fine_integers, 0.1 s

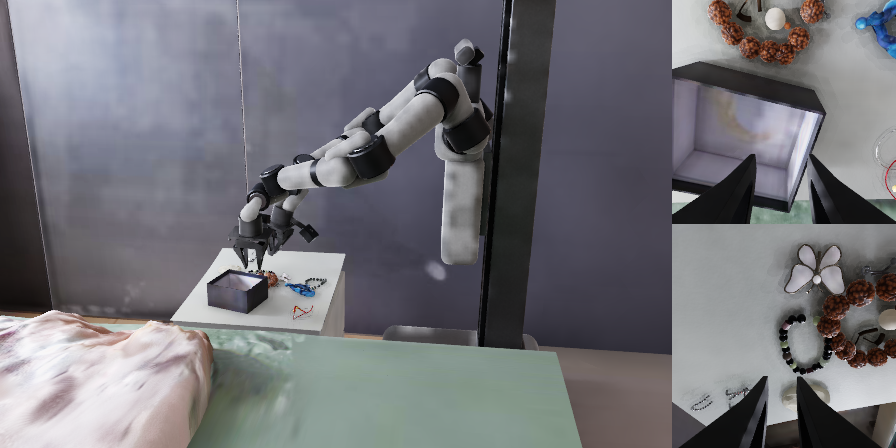R 491 20 69, 27 0 -96, 22 97 6, 18. L 500 196 101, 1 -7 -100, -100 4 -1, 32. Camera 35 1853 833, 14 -93 -34, -99 -15 0
49113,1952,6890,3325,28493,480,1777,49989,19627,10059,21493,-22295,934,3188

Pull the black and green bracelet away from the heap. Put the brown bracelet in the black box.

49408,1933,5253,2623,28450,184,1768,52781,13298,8630,20692,-22601,1160,3302
